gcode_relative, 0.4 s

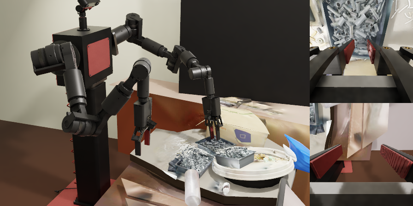R 433 -435 217, -2 1 -100, -1 -100 -1, 86. L 633 111 67, 19 -9 -98, -86 46 -21, 31. Camera 937 -1676 912, -32 88 -34, 94 34 0

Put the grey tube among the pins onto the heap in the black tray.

T2 G91 G1 X-2.0 Y-2.4 Z15.7 A0.0 B0.0 C0.0 S37.1
